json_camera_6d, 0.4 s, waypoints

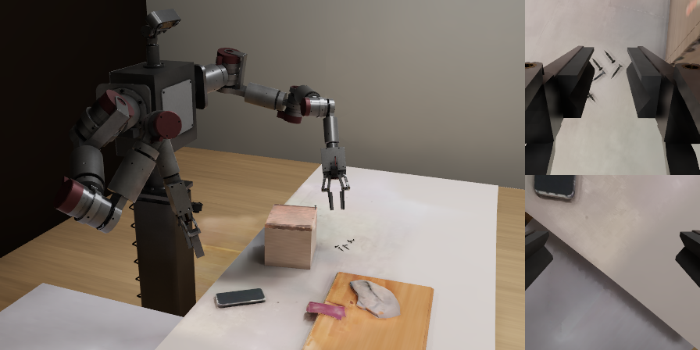R -172 203 1511, 27 93 23, 33 13 -93, 82. L 253 105 1964, 5 98 -19, -99 7 11, 24. Camera 912, 0 -94 -34
{"right": {"position": [-0.172, 0.203, 1.511], "rotation": [0.902, -0.332, 0.277, 0.334, 0.130, -0.933], "gripper": 0.082}, "left": {"position": [0.253, 0.105, 1.964], "rotation": [-0.124, -0.181, -0.976, -0.991, 0.075, 0.112], "gripper": 0.024}}

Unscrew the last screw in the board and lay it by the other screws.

{"right": {"position": [-0.172, 0.203, 1.511], "rotation": [0.901, -0.332, 0.278, 0.336, 0.131, -0.933], "gripper": 0.082}, "left": {"position": [0.181, 0.050, 1.917], "rotation": [-0.244, -0.329, -0.912, -0.950, -0.105, 0.293], "gripper": 0.025}}
